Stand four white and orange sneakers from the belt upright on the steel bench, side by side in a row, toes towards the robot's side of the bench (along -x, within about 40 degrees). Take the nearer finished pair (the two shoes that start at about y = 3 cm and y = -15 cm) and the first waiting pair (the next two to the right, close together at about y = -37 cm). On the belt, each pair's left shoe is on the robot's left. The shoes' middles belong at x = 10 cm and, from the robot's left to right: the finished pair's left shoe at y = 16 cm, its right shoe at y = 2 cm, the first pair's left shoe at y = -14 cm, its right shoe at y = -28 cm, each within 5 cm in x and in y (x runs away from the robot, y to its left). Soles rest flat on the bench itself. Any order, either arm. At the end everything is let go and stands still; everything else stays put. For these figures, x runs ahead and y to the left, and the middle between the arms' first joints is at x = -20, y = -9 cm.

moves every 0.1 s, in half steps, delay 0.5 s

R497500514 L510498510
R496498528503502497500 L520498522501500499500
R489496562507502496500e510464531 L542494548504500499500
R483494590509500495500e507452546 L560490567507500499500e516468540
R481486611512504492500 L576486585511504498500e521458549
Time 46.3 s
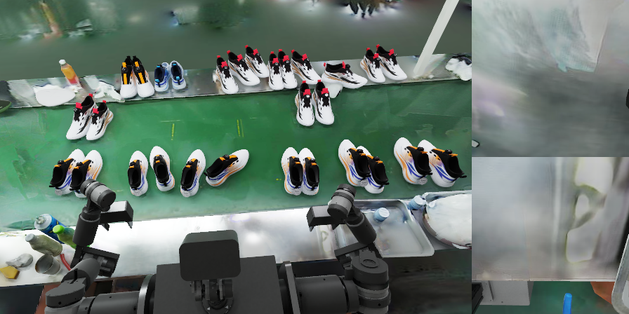C556 R582778350498600499600503509086e614750320 L373780351499600493599502513087e362748311

R476482621516506491500 L583484592511508498500
R475476625519506491500 L587482596514512498500
R475474625517508492500 L587482596514514498500
R472476625519510494495 L589482595514514498500
R473476624521510494495 L587480594517516498500
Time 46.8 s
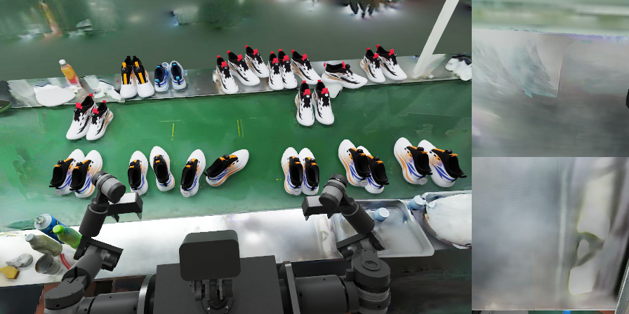C556 R578778368501600504600498509086e613743328 L385778365500600498599501511087e367743318

R473478624523508492494 L587480594520516498500
R473478624523508492495e432470530 L590480594520514498500
R476482612523506495495e434478523 L592480592520514498500
R477484598523504495500 L590480591523512498500
R486488567514502495500 L583482583523508498500
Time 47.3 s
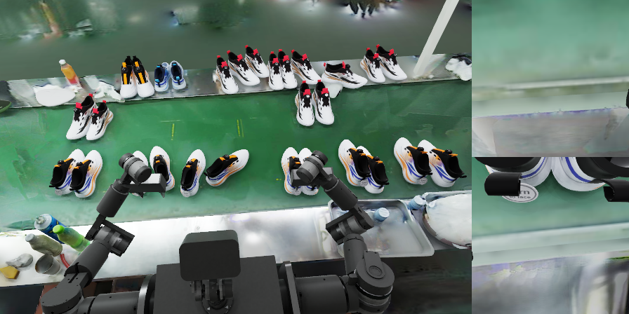C556 R570772405510597523600490500081e599731341 L410774393503599513600498497087e381729330

R490490542510500496500 L575484575523506498500
R497494520 L552488550517504498500e525468507
R501496504 L534492528510502499500e510476505
Re487510498 L515496513
Re487510498 L506498503
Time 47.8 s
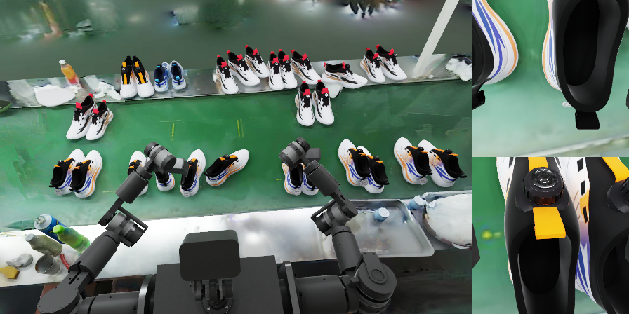C556 R564769428515591538599486495076e588725347 L431770415506595530599498487087e393719336

hold
hold
hold
hold
hold
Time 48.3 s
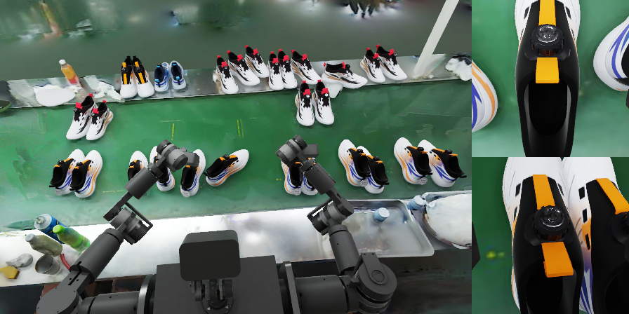C556 R564768432516590541599485494076e586724347 L438768423507592538599499485087e398713337

hold
hold
hold
R499514501499502501500 L497516500
R497526503 L496530498
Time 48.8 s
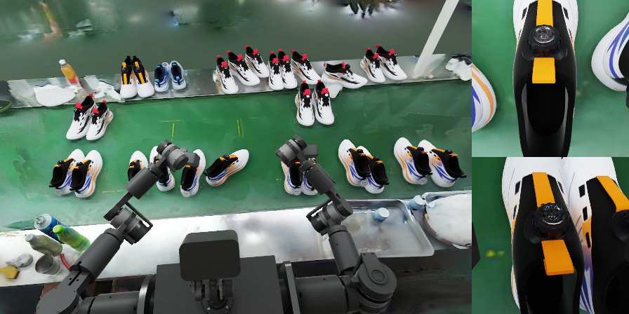C556 R564768431516590541599485494076e585725347 L438768422507592538599499484087e398713337

R500550506 L497556494499498499500
R504570507500504500500 L497578494
R506568503 L499574496
R506554500 L500562497e489520494
R506538500e493524487 L501542499e490510498
R504524502e492520491 L499526499
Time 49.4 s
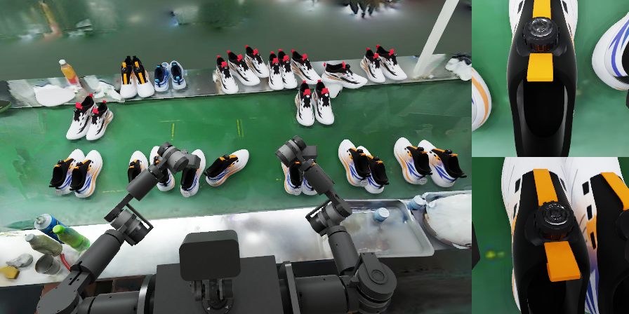C556 R564773432515590540599486494076e584727346 L439774422508592538599497485087e398716336

R500512500 L500512500
L500504500
hold
hold
hold
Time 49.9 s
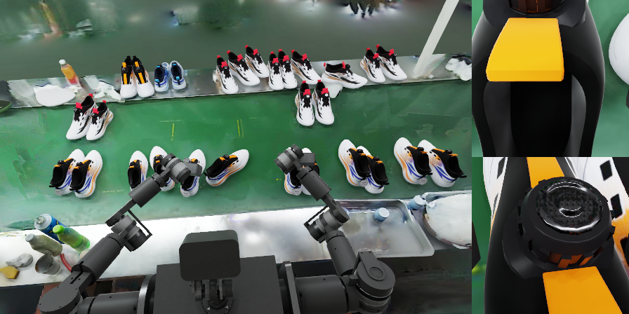C556 R565786433516590540599486492075e583732344 L439788421508592538599497485087e397722335

R500500500500500500460 L500500500500500500460
R500500500500500500460 L500500500500500500460
R500500500500500500469 L501502499500500500464
R500500500500500500469 L500500500500500500472
R501500499500500500469 L500500500500500500472
L500500500500500500472
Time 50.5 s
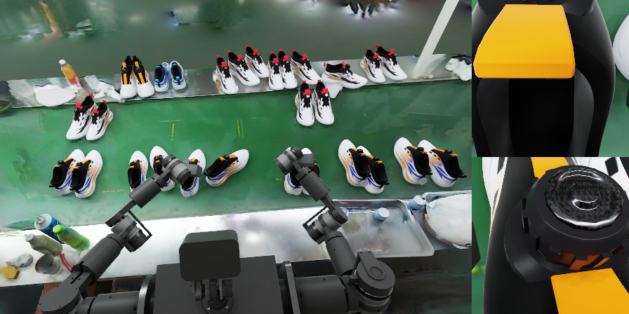C556 R565787432516590540599486491062e583733344 L438789421508592538599498485066e397722335

R499482499 L500484497
R499466499 L500468497
R492436491 L503440486
R485414484 L507420475
R484430485 L505438476
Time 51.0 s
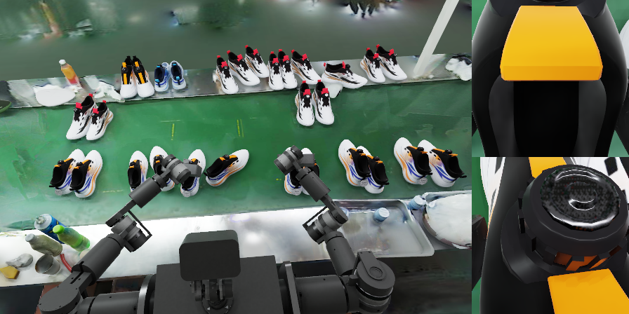C556 R565786432516590539599486492062e583732344 L438788421508592538599498485059e396722335

R488454487 L503462480
R493478493 L502484490
R497492500e493506498 L501496499
Re493508496
hold
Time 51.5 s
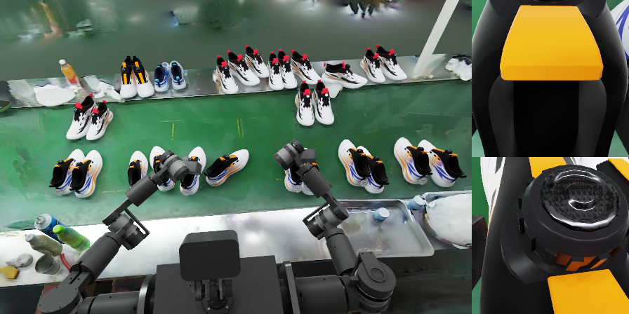C556 R563772430517590539599485492062e582729346 L440775417508592538599497485059e394720335

hold
hold
hold
hold
hold
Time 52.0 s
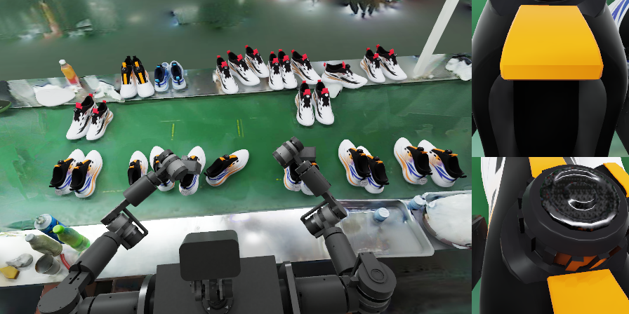C556 R562769429516590539599486491062e580728346 L440773415508592537599498485059e392721335

hold
R489502488 L492500491
R480504478500506500490 L486498483
R465506454500528500490 L467500462500508500490
R454506431500546500490 L451500445500516500490
R449506416500556500490 L434502430501540501490
R452504408500564500490 L429502421501560501490
R455502402499566499490 L433504428500568500490
R458502402499566499490 L443502439499572499490
R461500402499566499490 L455500446499574499490
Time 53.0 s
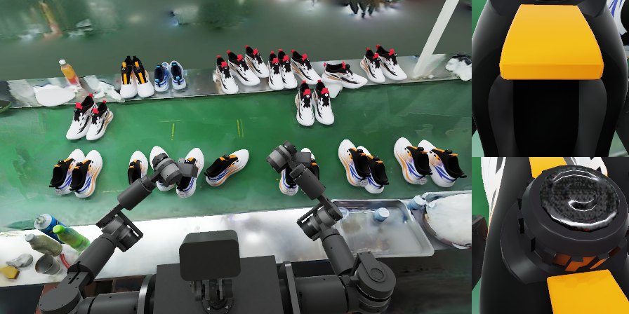C556 R556770419524591535595486472062e574730344 L434772408511592537598497479059e383725332

R462500404500566500490 L463500452500574500490
R462500410500564500490e473480498 L472498458500572500490
R462500412497562500490 L479498460499572501490
R465498415497562500490 L486498461497574500490e507480513
R465498418500564500490 L490498463499576499490e516480518
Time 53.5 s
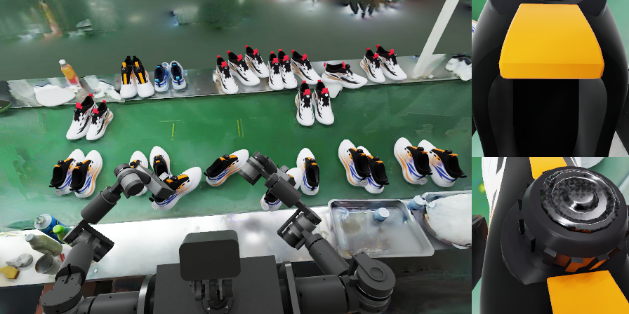C556 R545771394540590514559485421062e557730341 L418773390531592524564499423059e359729324

R460498422500564500490 L494498459500576500490
R457500425497566500490 L497498456500576500490
R451500430499566501490 L500498453499576501490
R450498435499566501490 L505498449499576501490
R444500443499568501490 L503500442500578500490
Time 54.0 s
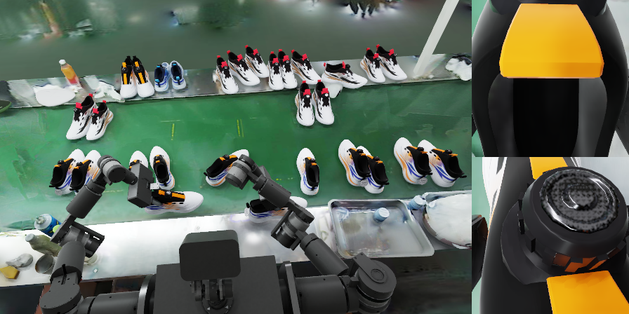C556 R534771369540591485495486401062e552725340 L412772378538592495490499400059e356722325

R441502448499568501490 L504502436499578499490
R435502457499568501490 L504506431499578501490e531516507
R429502465499568501490 L502508427499578501490e528526504
R426504476499568501490 L501512434499566501490
R426506485499566501490 L500516445500554500490
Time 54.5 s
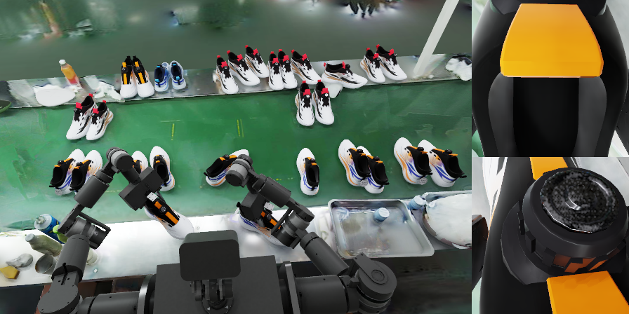C556 R522771353525591466440486421062e552725340 L412772366527593473431499428059e361719330

R435510492499556501490 L500518467500534500490
R446512498499546501490 L502520487499514501490
R469514502500528500490e514506503 L502514496500504500528e514522495
R489518500500512500490e520504506 L501506499500500500528e511522495
R500512500500506500526 L500502500500500500516
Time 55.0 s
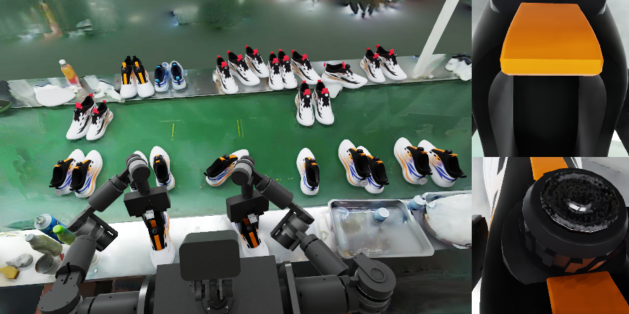C556 R503772345498591458404486474061e552728339 L413775349504593462401498485059e367722331

R500506500500502500526
R500502500500500500515
hold
hold
hold
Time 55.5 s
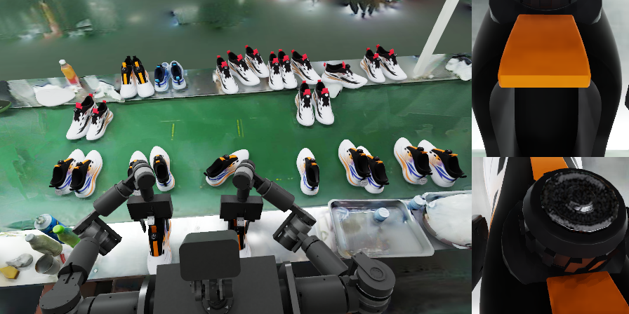C556 R495775345487590459401485497079e554730339 L413777347502592462400498491085e369726330

R497490508 L498486504499496501500
R494480517 L497472508500494503500
R511466544506502503500 L513458537507472507500
R527458567511504503500 L529448563512452513500
R555464585518506505500 L545452581519440512500
R575472592525506507500e578490528 L554462590522432509500
R589484592530506505500e586502521 L561472591521430505500e551484513
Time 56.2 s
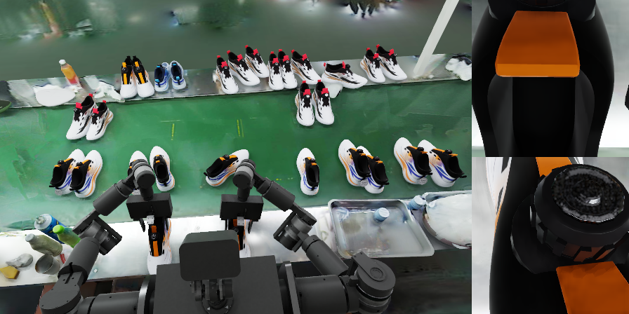C556 R495772348487590459401485497086e557728341 L413774350502593462401496485085e371722332

R592492589528506504500 L562480590521430502500e552492509
R599498585527508499500 L565488587521430496500
R602502583527508497500 L566492589520430492500
R603506578526506495500 L569498586519432488500
R604508576524504494500e548522490 L568502584517432486500
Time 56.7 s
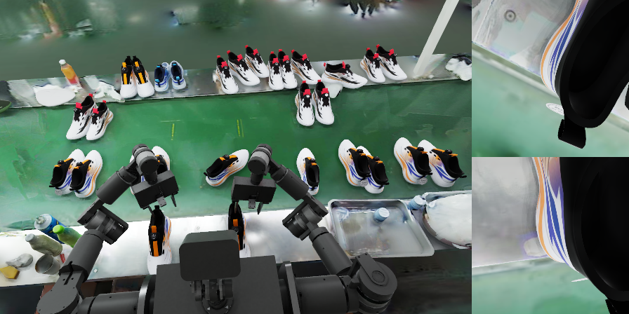C556 R512765370481596479402480498086e570724346 L426764371510598483428495430085e379715336

R605510574523506489500e539522489 L568506582515434481500
R607512570522506488500 L571508582514436476500
R609514570519504488500 L571514582512436472500
R610514567516504488500 L572516580514438471500
R611512566513504488500e533502491 L574522579512442466500
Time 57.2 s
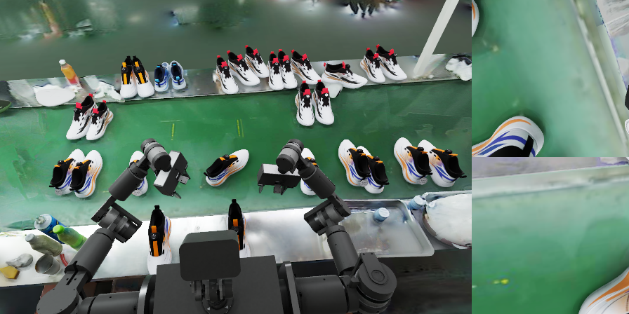C556 R537766389483599502401483498086e586726346 L442763393521597508481512403085e389716337

R612512565510504488500e524502494 L575522578511444462500e526516492
R599510556507504490500 L567522572508450462500e519508496
R590506550506502495500 L560520564508460465500
R563502535 L541512544506474478500
R539502521 L527502526505486487500
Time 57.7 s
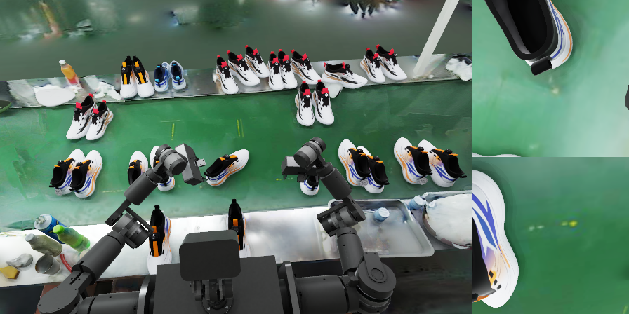C556 R565769408495598518400495499086e598727344 L461766415533587536544520412086e399721335

R515500510 L512498513502494493500e497486506
Re493504501 L503500503e490488507
Re492506500
hold
hold
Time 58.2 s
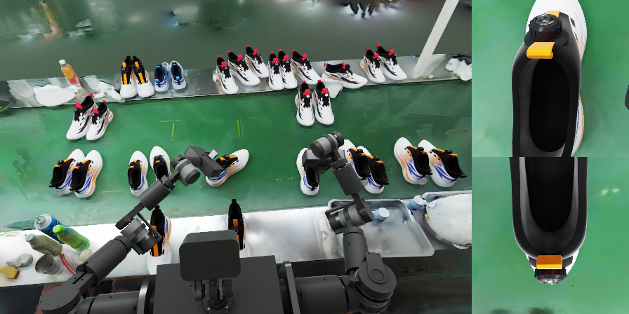C556 R585771419500597523400500500086e603726344 L474770429540575553574509433086e405724333

hold
R497512503 L499512501
R497522506 L500522503
R497544508 L497548506
R495562510 L497566508e503500500
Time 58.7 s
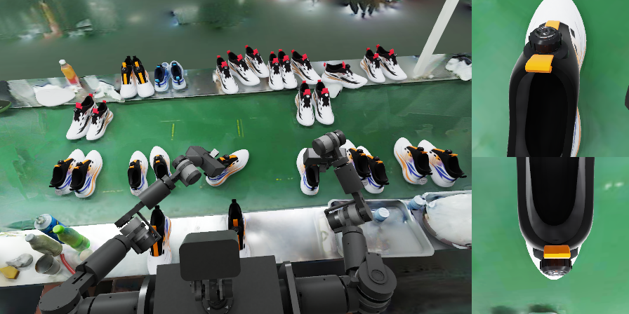C556 R585770419499597523400499501086e602726344 L475770429540574553574508433086e405723333

R497560506 L497564506e503498500
R500550503 L497550503
R500534503e486520494 L499534501
R500524500e487516495 L500522500
R497512500 L500510500
hold
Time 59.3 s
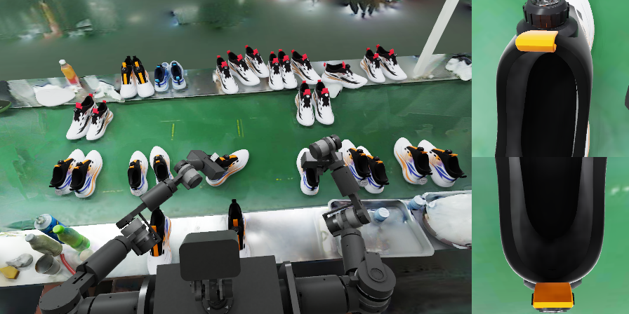C556 R584782421499597523400499501086e601729343 L474782431540574553574508433086e405724333

hold
hold
R500500500500500500460 L500500500500502500460
R500500500500500500460 L499502501500502500460
R500500500500500500466 L500500500500500500465
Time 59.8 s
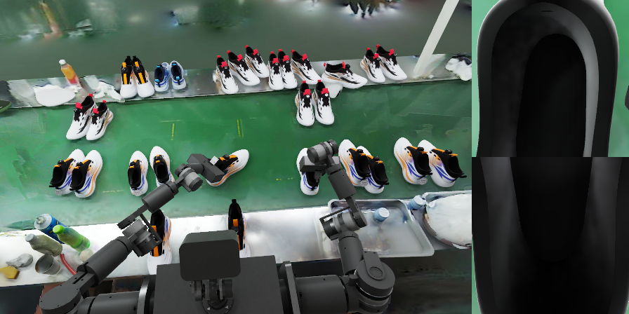C556 R584788421499597523400499501086e599733341 L474787431540574554574508433086e406724333

R500500500500500500473 L500500500500500500472
R500500500500500500473 L500500500500500500472
R500500500500500500473 L500500500500500500472
R500488500 L500490500
R500478500 L501478501
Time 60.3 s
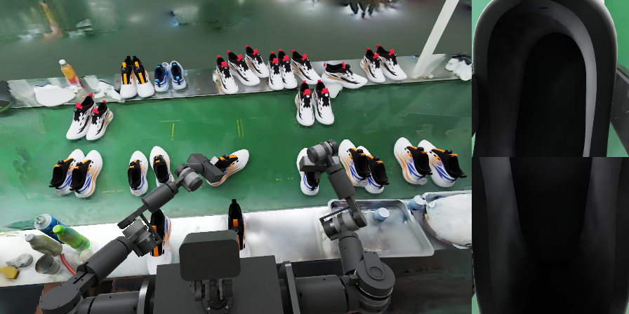C556 R584788421499597522400499501058e599733341 L473788431540574553574508433059e406724333

R500458497 L507458499
R500442494 L511440498
R502452496 L510450499
R500468497 L508466500
R500484497 L506484500
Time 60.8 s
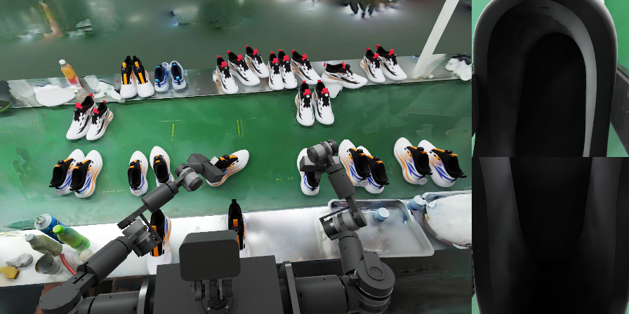C556 R584786421500598522400500501058e599732342 L474786431540575553574508433059e406723333

R500494500 L501494501
Re492504500 L501500499
hold
hold
hold
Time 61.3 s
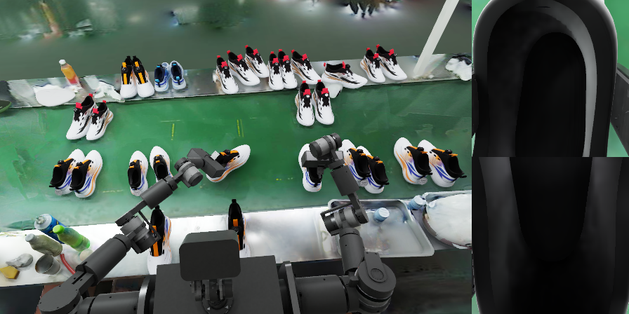C556 R585776420500597523400500500058e600729343 L475776431540575553574509433059e405721334

hold
hold
R496494493501490499490 L490494498500504500490
R492486488500480500490 L482490495500506500490
R483486473500458500490 L457488486499518501490
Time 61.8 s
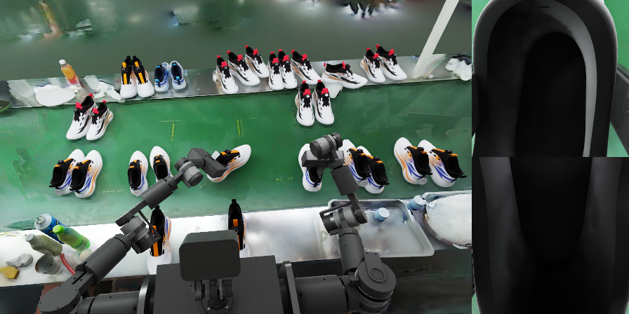C556 R584776420500597522400500501058e599729343 L476776430540575553574508433059e404721334

R470486457500438500490 L434486477499532501490
R464492444500426500490 L422488463499542499490
R460494436500418500490 L422488452499548499490
R458496432499416499490e505522487 L425492444499548499490
R456498432500416500490e497518491 L431494435499550499490
R451498433499416501490 L439496429499552499490
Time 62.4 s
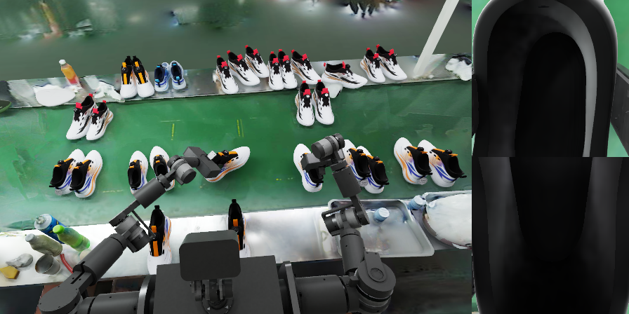C556 R580773414494597522405501470058e602731342 L468773427547575546563509422059e396722334

R450500435499416501490 L444494426499550499490
R447500435500416500490 L452496419499552499490
R444500434500414500490 L458498416499552499490
R443500436500414500490 L466496414499552499490
R440500439499416499490e456504511 L473498413499554499490
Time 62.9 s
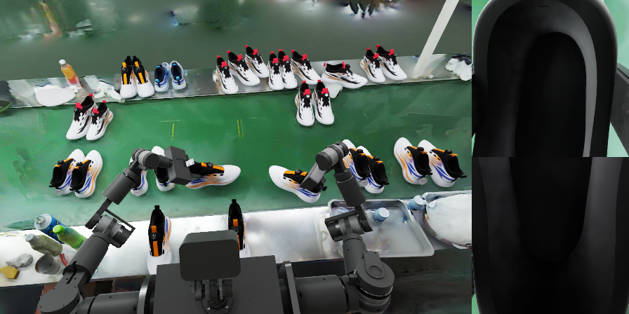C556 R568772397480597510456501410058e604735339 L449772411563575519519509402059e378721334

R437500441499416499490e446502512 L482498413497554500490
R435500443499414501490 L489496412499554501490
R438500446499414501490 L499498414500556500490
R437502447500416500490 L503500415500556500490
R437504450500416500490 L514500418500554500490e546504506
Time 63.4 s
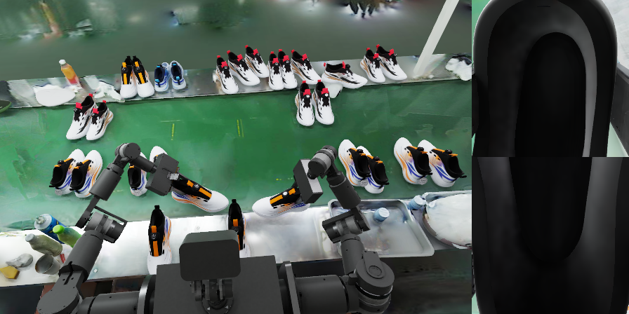C556 R552772378480598491542500409058e598735340 L438771387564575483465508407059e375717334

R438506454500414500490 L522502422500556500490e556504505
R450508464500428500490e439496502 L531506427497556500490
R460512472499442499490e446500498 L536508433499554501490
R476516484499466499490 L536510450500544500490
R489516494500484500490 L531514466500534500490
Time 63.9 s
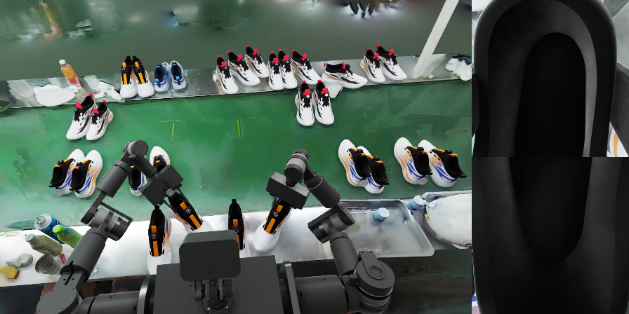C556 R537772365491598480592501461058e586734343 L438771366549575456427508432059e383714336

R497512500500494500529 L518514484500516500490
R500506500500500500529 L509514495
R500502500500500500516 L500512500500502500529
L499506499499502501529e513490499
L501500499500500500516
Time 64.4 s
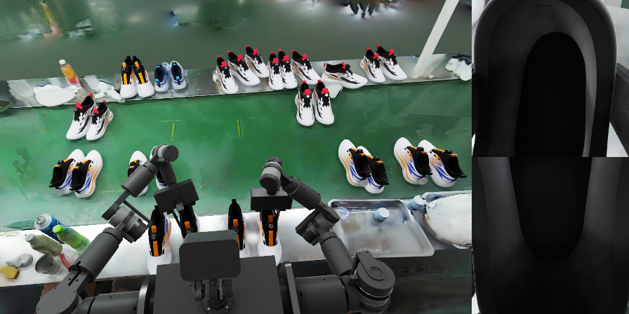C556 R528775359501597477600500506058e576733343 L446774351525575439405508471058e399711337

hold
Le499496501
Le504488502
hold
hold
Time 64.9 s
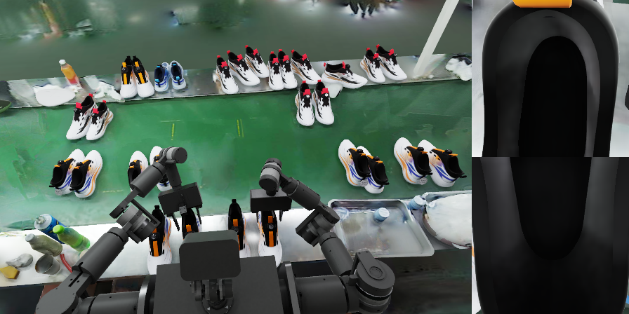C556 R528776359502597477600500507086e576733343 L448776351524575438404508473085e405708337

hold
hold
hold
hold
hold
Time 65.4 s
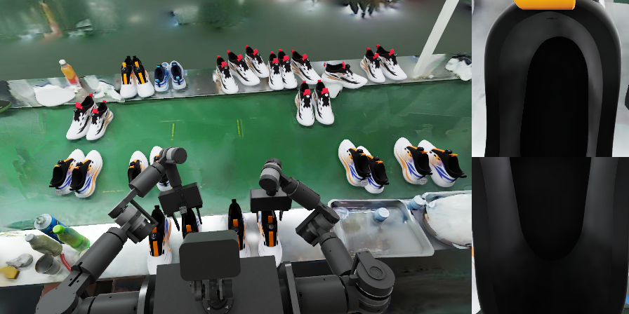C556 R528776359502597477600500507086e576733343 L448776350524575438404508473085e404708337

R501488504501500504500 L499486501e507486502
R504476507504502507500 L500474503e507480502
R511446506504502510500 L484444504497500500500e491480503
R520422503504500510500 L469420502494500500500e480476505
R538420506503500506500 L455418504
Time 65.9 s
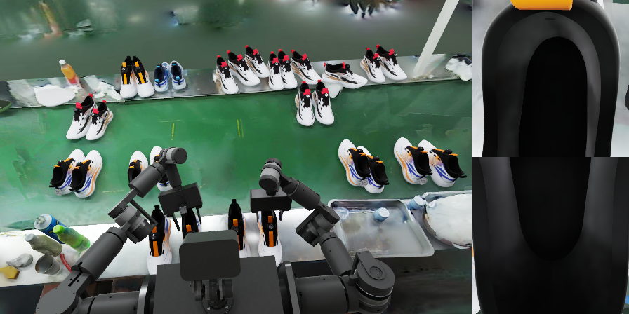C556 R528776359501597477600500506086e576732344 L447776350524575438404508473085e403707337

R555426506 L445424505
R546450506 L453450503
R531474507 L467474503
R514490503 L484492501
R504496502 L497498500e499508499
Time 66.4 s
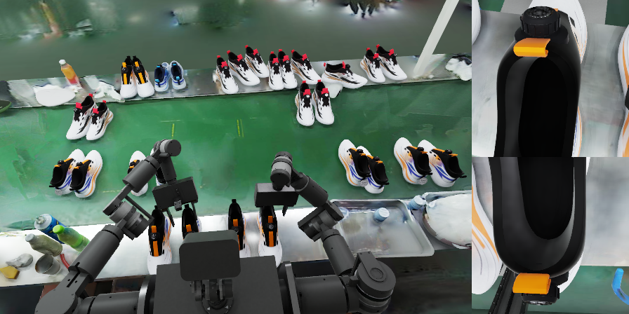C556 R533762360495598480600507506086e579729345 L442761351524573436404507472085e399703338

hold
hold
hold
hold
hold
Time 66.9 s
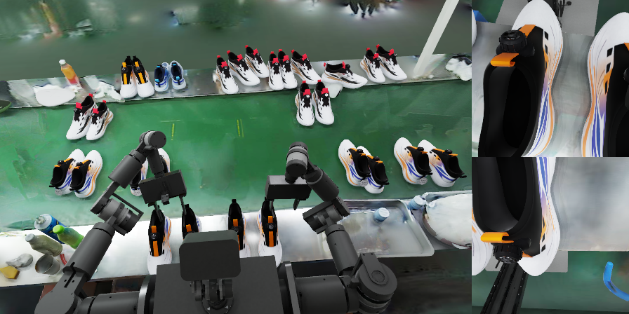C556 R540755362494598481600507505086e583725347 L434754352525573436404508472085e392702339

hold
hold
hold
hold
hold
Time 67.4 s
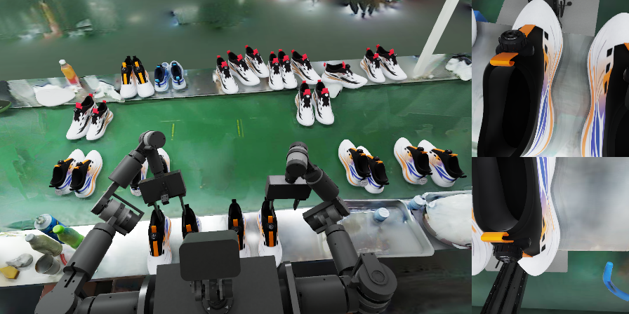C556 R540755362494598481600507505086e583725347 L434754352524573436404508472085e392702339

hold
hold
hold
hold
hold
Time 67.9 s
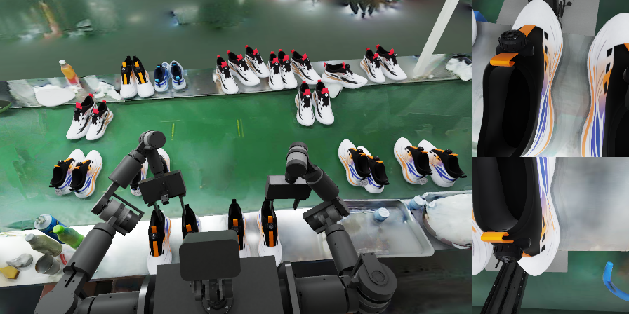C556 R540755362494598481600507505086e583725347 L434754352524573436404508472085e392702339

done
